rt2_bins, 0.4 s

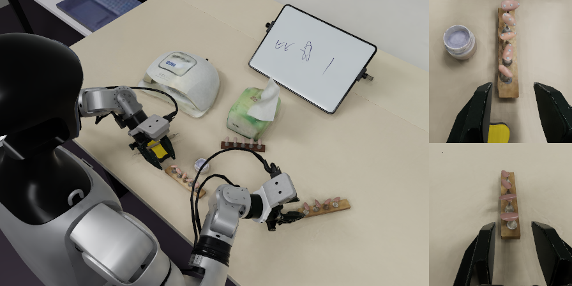R 326 -260 40, 71 -57 -42, -63 -78 1, 33. L 237 39 41, -4 -71 -71, -100 4 1, 36. Camera -57 -358 739, 46 39 -80, 63 -77 -1

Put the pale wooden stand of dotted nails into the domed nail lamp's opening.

0 128 128 128 128 128 128 149 128 128 128 128 128 128 142
